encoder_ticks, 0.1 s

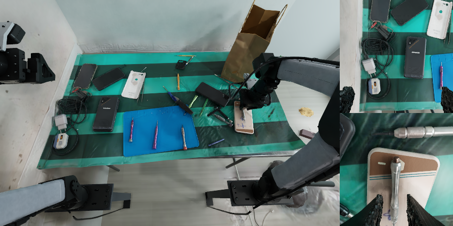R joints -3 104 69 -52 0 0, 325 -326 37, 3 0 -100, -5 -100 0, 28. L joints 13 78 98 -85 7 10, 273 353 301, 45 -2 -89, 2 -100 3, 93. Camera -5 14 609, 48 -3 -88, -3 -100 1
2014,3233,2828,1451,2043,2042,28,2191,2930,3164,1084,2132,2156,93

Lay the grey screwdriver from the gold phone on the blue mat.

2013,3265,2832,1451,2044,2046,29,2191,2930,3164,1084,2132,2156,94
